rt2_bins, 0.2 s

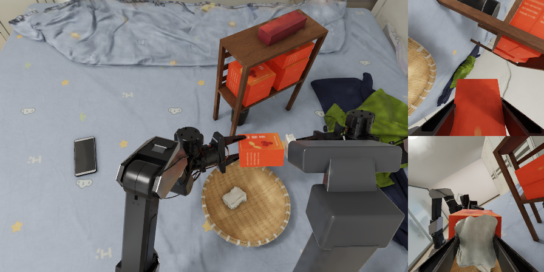R 357 -94 238, 5 99 -12, 86 -11 -50, 42. L 380 50 210, 34 -93 -12, 52 8 85, 49. Camera 0 194 876, 53 -4 -85, -4 -100 2

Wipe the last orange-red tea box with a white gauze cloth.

0 128 128 128 128 128 128 255 128 128 128 128 128 128 239
